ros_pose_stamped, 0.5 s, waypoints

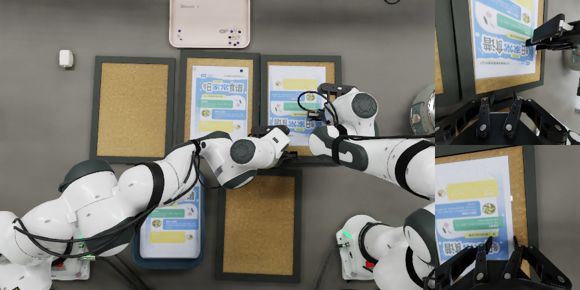R 417 -377 37, 7 4 -100, -9 -99 -5, 56. L 277 -246 54, 1 -50 -86, -1 -86 50, 50. Camera 209 -1 1267, 9 0 -100, 0 -100 0
right_pose: {position: {x: 0.4174, y: -0.3766, z: 0.0374}, orientation: {x: -0.998, y: 0.048, z: -0.035, w: 0.022}}
right_gripper: {position: 0.0557}
left_pose: {position: {x: 0.2770, y: -0.2461, z: 0.0542}, orientation: {x: 0.966, y: -0.003, z: 0.006, w: 0.260}}
left_gripper: {position: 0.0502}

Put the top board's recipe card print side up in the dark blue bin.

right_pose: {position: {x: 0.4178, y: -0.3664, z: 0.0409}, orientation: {x: -0.998, y: 0.049, z: -0.031, w: 0.022}}
right_gripper: {position: 0.0552}
left_pose: {position: {x: 0.2750, y: -0.2420, z: 0.0383}, orientation: {x: 0.967, y: -0.005, z: 0.003, w: 0.255}}
left_gripper: {position: 0.0496}
